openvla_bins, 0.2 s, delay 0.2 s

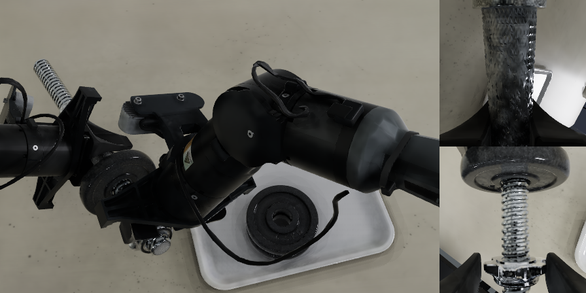R -69 80 579, -46 48 75, 80 -14 58, 53. L -131 5 690, 69 1 72, 45 -78 -42, 21. Camera 707, 0 -49 -87

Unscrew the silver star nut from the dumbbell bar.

128 128 128 128 128 128 135 128 128 128 128 128 128 0
